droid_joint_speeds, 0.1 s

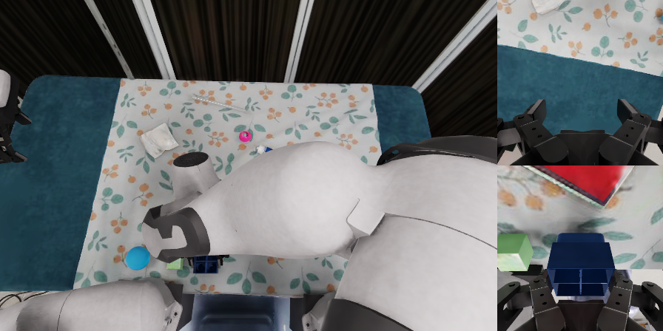R joints 36 15 22 -144 28 133 -14, 120 104 57, -54 -6 -84, 8 -100 2, 58. L joints 15 -22 22 -144 10 123 61, 333 509 275, 0 0 -100, -97 -24 0, 85. Camera 88 7 851, 36 1 -93, 7 -100 2

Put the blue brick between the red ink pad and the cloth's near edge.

[0.00, 0.08, 0.01, 0.01, -0.03, 0.07, 0.00, 0.78, 0.00, 0.00, 0.00, 0.00, 0.00, 0.00, 0.00, 0.00]
